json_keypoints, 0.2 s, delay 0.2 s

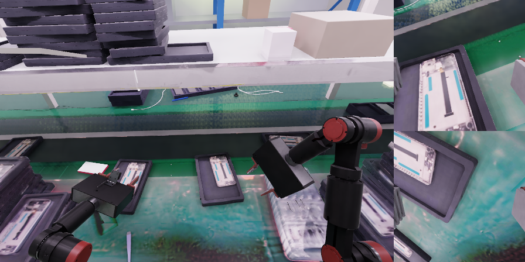R 478 -178 146, 29 31 -91, -82 -41 -40, 70. L 533 263 129, 90 -20 -39, -30 -93 -21, 70. Base. Head 0 37. Camera 102 1 640, 80 1 -60, -1 -100 -4
{"right": {"points": [442.6, -215.4, 254.7, 514.4, -159.9, 164.2, 440.9, -196.9, 127.9]}, "left": {"points": [424.9, 286.7, 175.0, 519.7, 220.9, 119.3, 546.4, 304.7, 138.2]}, "base": [0.0, 0.0, 0.000], "head": [0.000, 0.652]}

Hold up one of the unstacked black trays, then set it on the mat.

{"right": {"points": [442.7, -215.6, 254.9, 514.5, -160.1, 164.4, 441.0, -197.1, 128.1]}, "base": [19.8, 1.0, 0.000]}
